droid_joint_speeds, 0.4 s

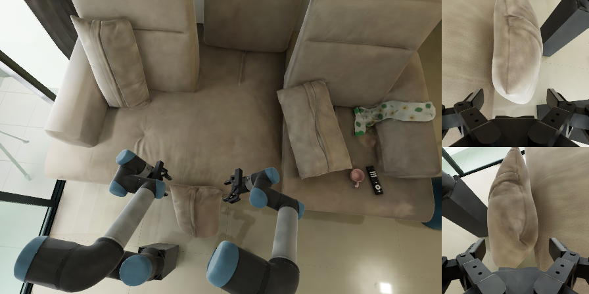R joints -200 -83 127 -101 -54 247, 381 -91 69, -22 71 -67, 95 -1 -32, 85. L joints -186 -83 127 -119 -125 83, 376 202 73, -27 -55 -79, -95 0 32, 85. Camera 198 -88 1300, 32 3 -95, 10 -100 0

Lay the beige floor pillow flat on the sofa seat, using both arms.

[0.08, 0.06, 0.08, -0.19, 0.04, 0.09, 0.00, -0.07, 0.06, 0.11, -0.22, -0.02, -0.09, 0.00]
